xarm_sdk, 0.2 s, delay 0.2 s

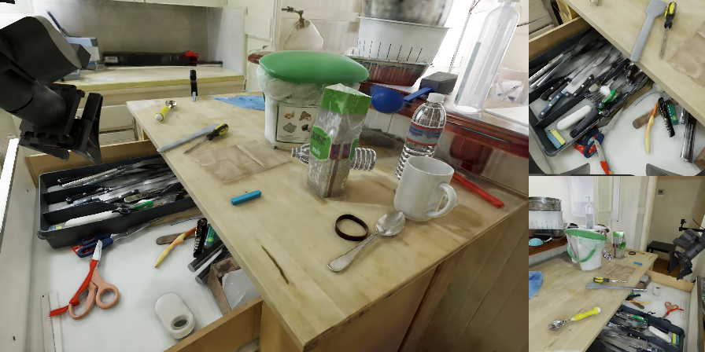R 319 -83 76, 62 39 -68, 55 -83 2, 60. Camera 179 -634 319, 67 57 -48, 68 -73 6
arm.set_servo_cartesian([319.2, -83.5, 75.7, 178.6, -46.9, 34.5])
arm.set_gripper_position(694)

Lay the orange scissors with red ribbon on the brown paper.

arm.set_servo_cartesian([304.0, -92.6, -1.4, 180.7, -46.6, 48.9])
arm.set_gripper_position(691)
